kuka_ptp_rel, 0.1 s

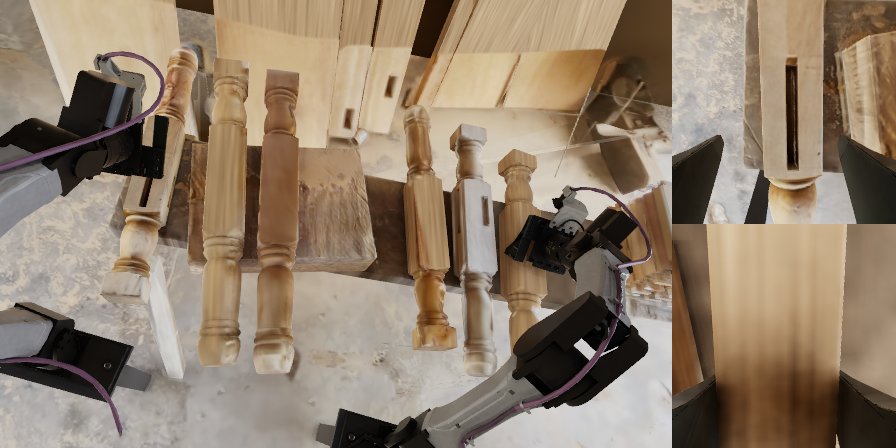R joints -29 125 98 -36 -20 -26, 458 -509 51, 54 10 -83, 7 -99 -8, 66. L joints -6 75 58 -34 -11 -13, 329 302 150, 63 13 -76, 19 -98 0, 86. Camera -10 -15 850, 44 -8 -90, 25 -95 21

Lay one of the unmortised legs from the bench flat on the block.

R: PTP_REL {A1 0.00, A2 0.14, A3 -0.11, A4 -0.15, A5 0.15, A6 0.03}
R: GRIP(25.2)
L: PTP_REL {A1 0.01, A2 0.03, A3 -0.03, A4 0.10, A5 0.01, A6 0.04}
L: GRIP(87.0)
